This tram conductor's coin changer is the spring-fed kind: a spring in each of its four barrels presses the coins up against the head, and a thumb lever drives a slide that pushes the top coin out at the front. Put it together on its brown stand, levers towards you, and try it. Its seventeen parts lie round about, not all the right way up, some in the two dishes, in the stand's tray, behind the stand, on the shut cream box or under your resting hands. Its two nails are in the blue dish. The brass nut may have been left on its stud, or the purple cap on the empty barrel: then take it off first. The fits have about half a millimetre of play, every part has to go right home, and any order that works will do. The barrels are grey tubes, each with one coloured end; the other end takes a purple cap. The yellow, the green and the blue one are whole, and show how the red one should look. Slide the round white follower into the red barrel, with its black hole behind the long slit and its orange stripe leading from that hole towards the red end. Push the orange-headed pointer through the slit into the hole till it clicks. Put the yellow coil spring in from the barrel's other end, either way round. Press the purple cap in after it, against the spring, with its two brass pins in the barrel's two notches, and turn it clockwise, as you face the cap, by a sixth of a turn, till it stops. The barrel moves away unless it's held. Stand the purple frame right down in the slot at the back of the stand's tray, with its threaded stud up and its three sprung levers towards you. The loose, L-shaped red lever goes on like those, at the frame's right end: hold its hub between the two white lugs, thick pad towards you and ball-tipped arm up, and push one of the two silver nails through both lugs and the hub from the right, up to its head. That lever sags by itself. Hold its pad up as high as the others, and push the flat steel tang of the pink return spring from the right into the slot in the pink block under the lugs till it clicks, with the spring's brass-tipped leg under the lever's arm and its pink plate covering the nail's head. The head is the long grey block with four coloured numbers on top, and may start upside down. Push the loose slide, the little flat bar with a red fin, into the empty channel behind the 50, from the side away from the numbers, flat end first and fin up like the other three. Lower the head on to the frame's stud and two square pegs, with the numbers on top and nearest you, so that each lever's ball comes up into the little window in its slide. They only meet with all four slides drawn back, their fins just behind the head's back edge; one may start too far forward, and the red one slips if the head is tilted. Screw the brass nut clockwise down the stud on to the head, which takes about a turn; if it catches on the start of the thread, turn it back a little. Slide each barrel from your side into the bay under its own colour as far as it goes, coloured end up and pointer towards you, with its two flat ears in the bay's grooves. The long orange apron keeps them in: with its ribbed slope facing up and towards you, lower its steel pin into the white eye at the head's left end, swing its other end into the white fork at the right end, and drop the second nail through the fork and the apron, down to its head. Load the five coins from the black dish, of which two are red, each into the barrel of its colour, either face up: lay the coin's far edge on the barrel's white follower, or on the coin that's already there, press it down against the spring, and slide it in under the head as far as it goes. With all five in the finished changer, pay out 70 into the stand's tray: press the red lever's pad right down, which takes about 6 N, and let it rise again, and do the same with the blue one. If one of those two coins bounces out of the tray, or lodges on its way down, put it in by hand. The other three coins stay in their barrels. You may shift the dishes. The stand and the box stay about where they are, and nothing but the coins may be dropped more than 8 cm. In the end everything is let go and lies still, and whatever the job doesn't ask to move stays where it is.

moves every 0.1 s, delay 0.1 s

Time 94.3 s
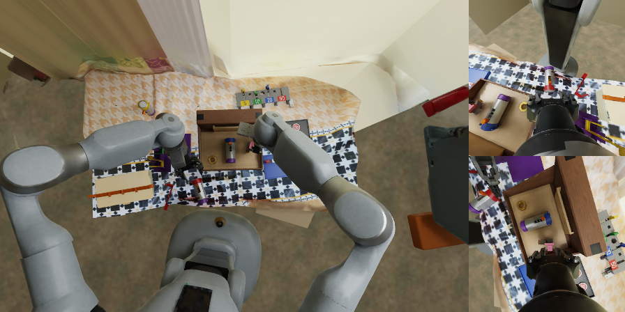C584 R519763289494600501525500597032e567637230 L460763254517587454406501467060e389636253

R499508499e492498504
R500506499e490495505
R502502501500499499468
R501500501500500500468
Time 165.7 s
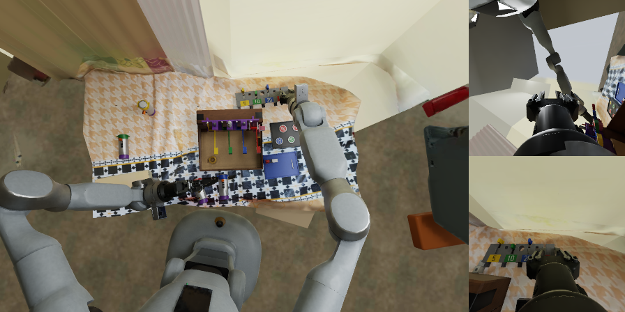C584 R550767349492580559599499515030e569664226 L485695252587454518546589501037e368655240

R501486502500502500490
R500479503500503501490
R498472506501503501490
R498471506501503501490
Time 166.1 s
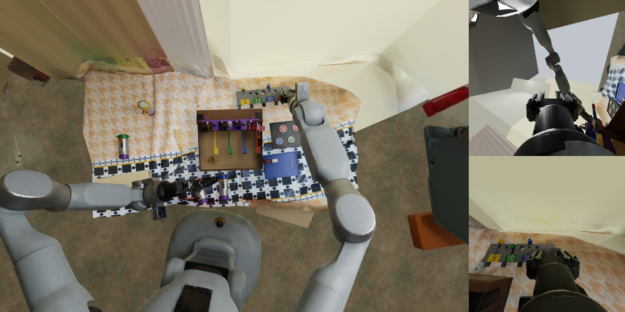C584 R551761349495581559599499511030e571662225 L485695252587454518546589501037e368655240

R498481505
R499490504
R500497502
R500497502
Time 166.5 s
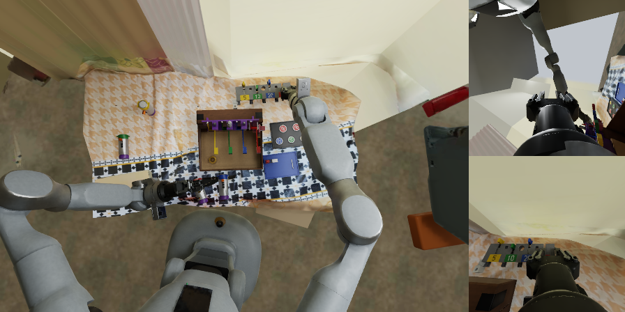C584 R550757350495581559600499510030e574659224 L485695252587454518546589501037e368655240

R500497502
R499497502
R499497502
R500497501
R500498501
R500497502
R500497502
R500497502
R500497502
R499485501501501505490
R498473501501502510490
R499456501502503516490
R497446500503503520490
R495445492503503522490
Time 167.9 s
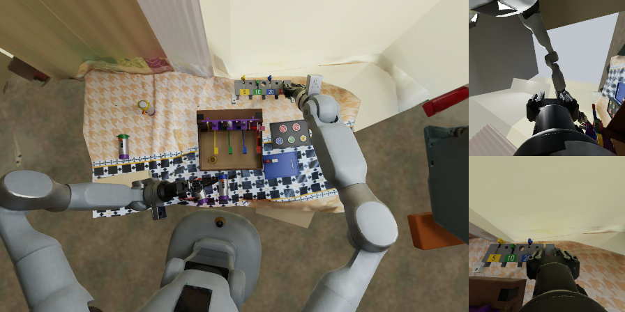C584 R549743349480577560598521506030e581656219 L485695252587454518546589501037e368655240

R492448484502503522490
R487457470501502522490
R483460461501500522490
R481467451500499521490e535494454
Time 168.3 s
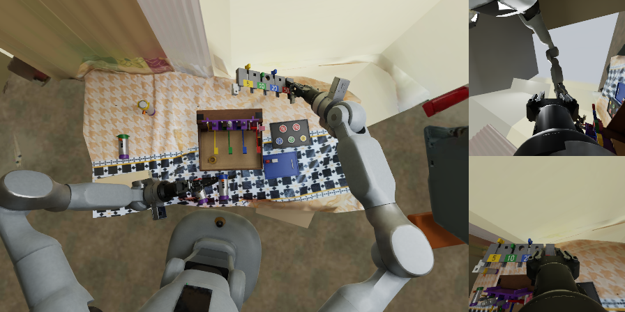C584 R545724338459567562586551503030e595652206 L485695252587454518546589501037e368655240

R479471445500499521490e532495451
R476474442500499520490
R474477441500499519490
R470481441500499516490
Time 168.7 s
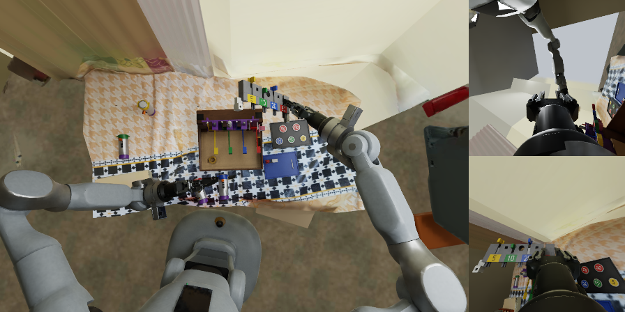C584 R537713315441552562568574502030e607651186 L485695252587454518546589501037e368655240

R469484441500499514490
R466488440500499512490
R465491440500499510490
R463495440499498509490e506504459
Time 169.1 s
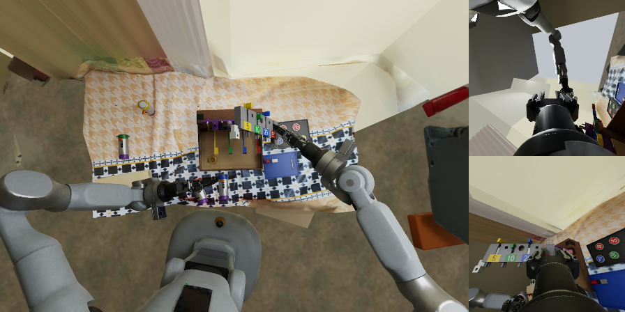C584 R526708292434542562554584502030e612651168 L485695252587454518546589501037e368655240

R463498441499498508490e503504462
R466500450500499505490
R467501456500499504490
R471503464
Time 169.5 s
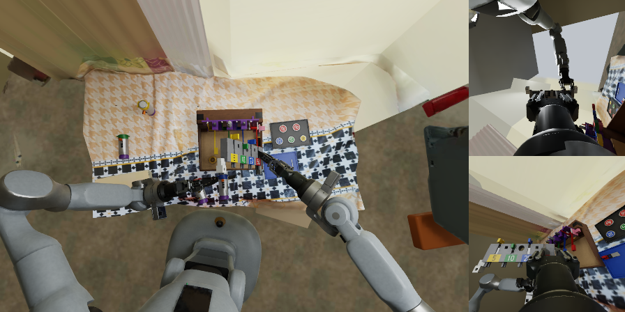C584 R514708273430537562548588502030e614651156 L485695252587454518546589501037e368655240

R475506470
R483504480
R488503485
R494501493
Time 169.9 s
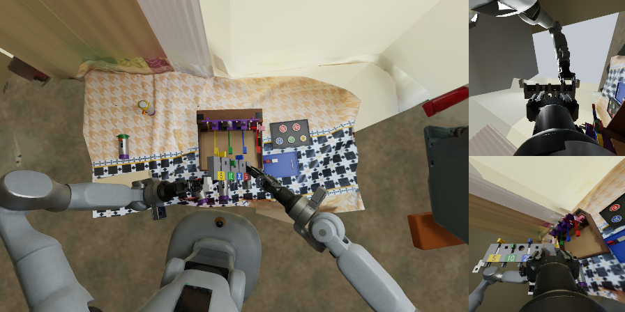C584 R507710264430536561547588502030e614651153 L485695252587454518546589501037e368655240

R497500496
R499500498
hold
R498500499
R498500499
hold
R499500499
R499500499
R499500499
R499500499
R499500499
hold
L508496501500500500489
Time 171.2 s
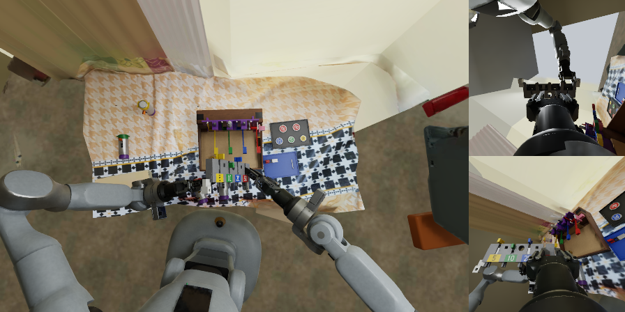C584 R507710263429536561547588501030e614651153 L485695252587454518546589501037e368655240

L516492502500500500489
L519487501500501499493e494508494
L516488501e489511490
L510492502
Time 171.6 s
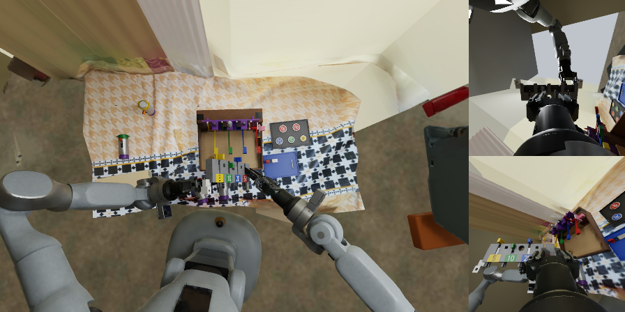C584 R507710263429536561547588502030e614651153 L491692253587455518546589501027e367657240

L510493501
L509494500e496508494
L508494500e493510492
L504496500
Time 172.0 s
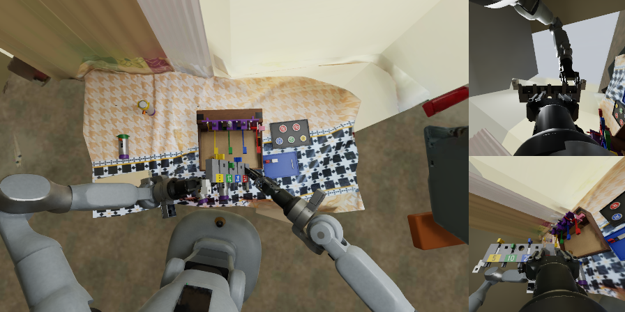C584 R507710263429536561547588502030e614651153 L494690254587454518546589501027e365659238

L505496499
L506496499
L506496500e497507495
L506496500e496508494
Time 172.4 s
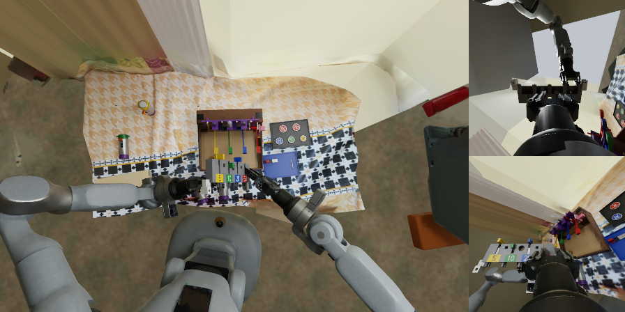C584 R507710263429536561547588502030e614651153 L496689254587454517546589501027e365660237

L502498500500500499473
L501498499500500499473
L500499499500500500484
L501500498500501500488
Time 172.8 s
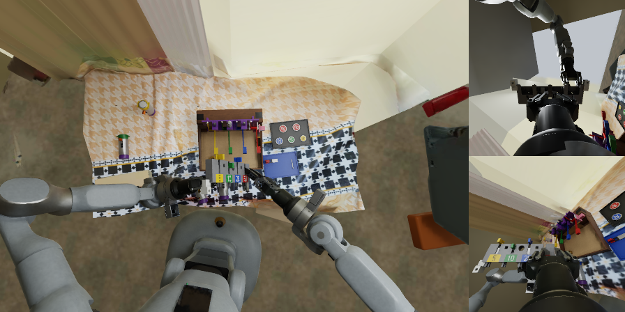C584 R507710263429536561547588502030e614651153 L497689255587454518547588501013e364662235

L501500498500501500488
L501500499500500500488
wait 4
R500499500500500500514
hold
hold
R499499500500500500495
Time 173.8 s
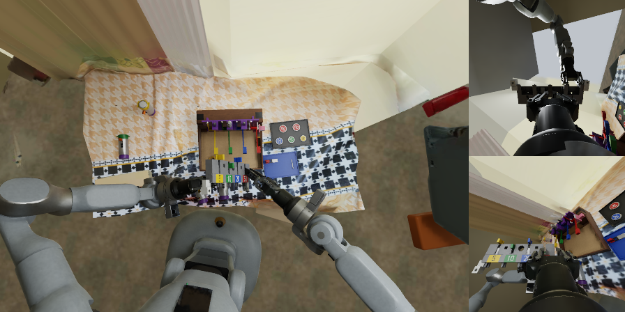C584 R507711263430537561547588501040e614651153 L497688255587454518547588501013e364662235

R498499500500500500492
R499499500500500500494
hold
hold
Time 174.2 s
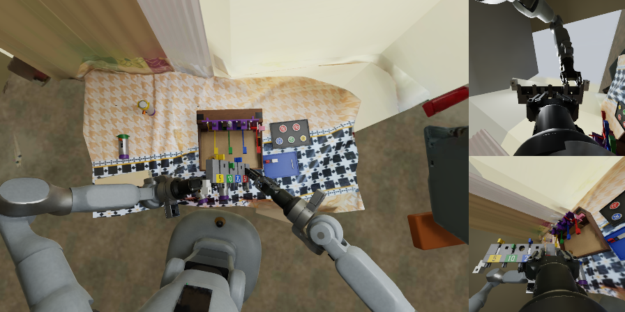C584 R507710263429536561547588501033e614651152 L497689255587454518547588501013e364662236

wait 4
R505498495
R510495490
R515492487
R518491486 L499500502
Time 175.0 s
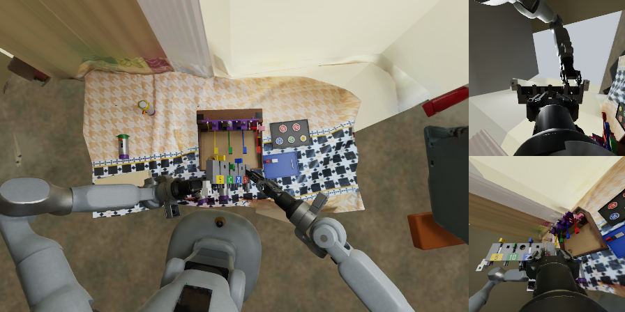C584 R510708259429536560546589501033e614648148 L497688254587454517547588501013e364662236

R519493489502499495488 L499500502
R521498492503497490488 L499499501
R517501503505494483491
R514506513506493477500 L499498500
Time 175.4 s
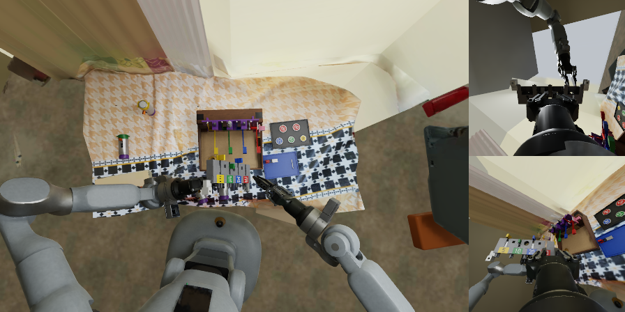C584 R516707256431544558558581508022e614645143 L497689254587454518546589501013e364662236

R510505520508491474500 L499498500
R510505521509490472500 L499498500
R510501522510489472500 L499498500
R509500522510489472500 L499498500
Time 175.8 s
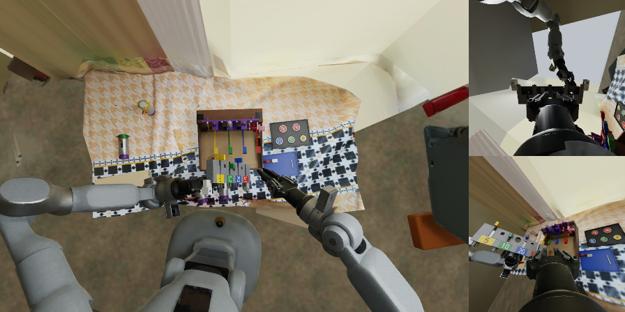C584 R519709263444562555582549529022e614647151 L497689254587454518546589501013e364662236

R509498523511490473500 L499498500
R508496521511489473500 L499498500
R508495520511489473500 L500498500
R507493519512488474500
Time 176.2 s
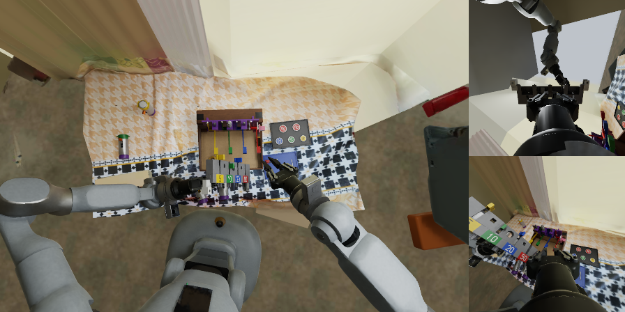C584 R523708272462571559587507548022e614646162 L497689254587454518546589501013e364662236

R506495515513487474500
R507498511512487474500
R505501506512487474500e495464520
R506502505513487474500
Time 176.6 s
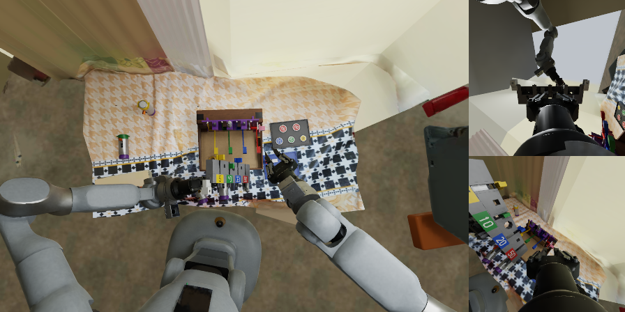C584 R526705278477570568571464561022e612637172 L497689254587454518546589501013e364662236

R505503502513486475500
R505504502513486476500
R505505501513485476500
R506505501513485477500e494478508
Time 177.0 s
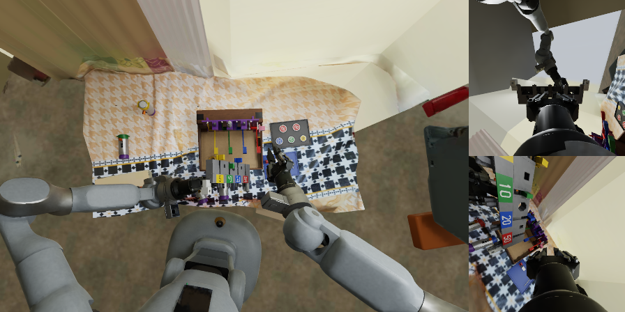C584 R527704281485559579538430560022e610628177 L497689254587454518547589501013e364662236

R506506501513484478500e494477507
R507504502513483477500
R508506501513483478500
R507505502513483479500
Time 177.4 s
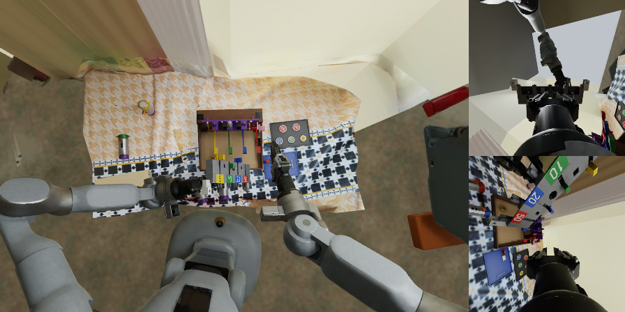C584 R527704282480546587497411546022e608620179 L497689254587454518547589501013e364662236

R510507503513483479500
R509505505513482480500
R511506504512481480500
R511504505513480480500
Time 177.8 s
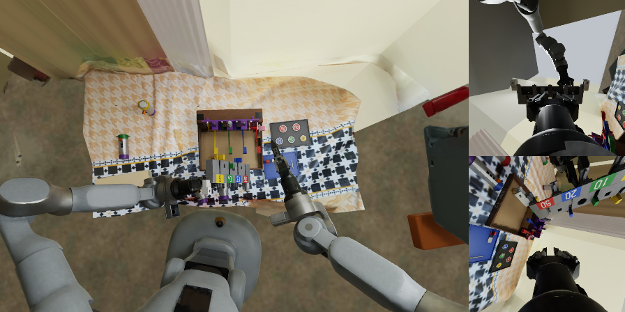C584 R528704284466535587461410520022e605614181 L497689254587454518547589501013e364662236

R513505505513480480500
R513505505512480480500
R512504506511479481500e495492503
R511504506511478481500e496495503
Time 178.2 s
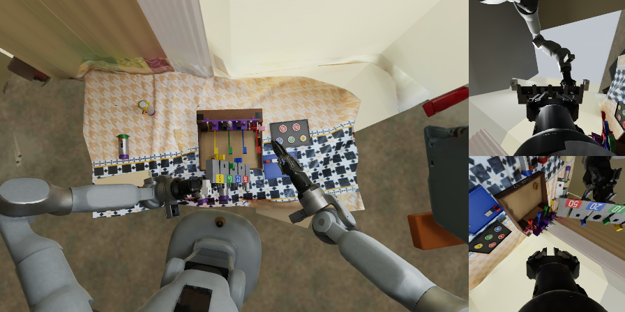C584 R528704285446531579436424486022e601607184 L497689254587454518547589501013e364662236

R514503508511479482500
R513504507510478481500
R512508505509477481500
R511512503509476481500
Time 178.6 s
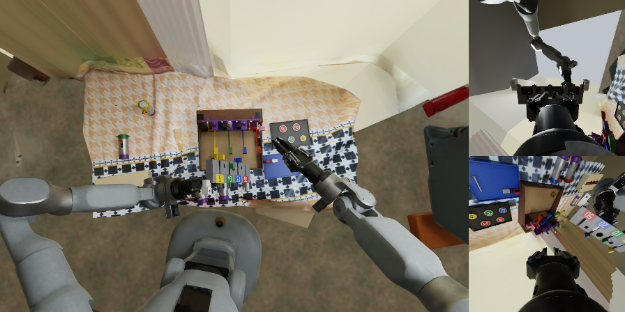C584 R530705286430535562431447451022e597605190 L497689254587454518547588501013e364662236

R510523499508476481500
R510531496507476481500e489507525
R508538493506476480500e489511525
R507539494506476481500
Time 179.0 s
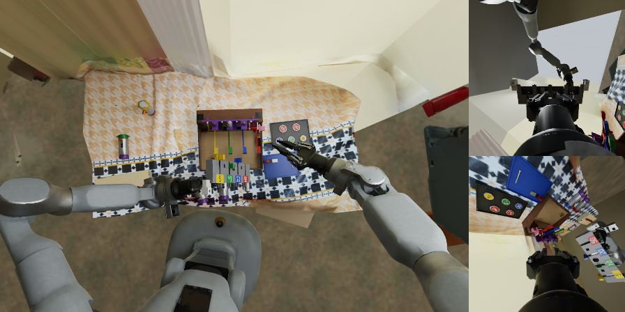C584 R532716283423550539443473422022e591605201 L497689254587454518547588501013e364662236

R505541492505476481500
R506545492504476481500
R506547491503476480500e483515526
R507549490503476479500e484517523
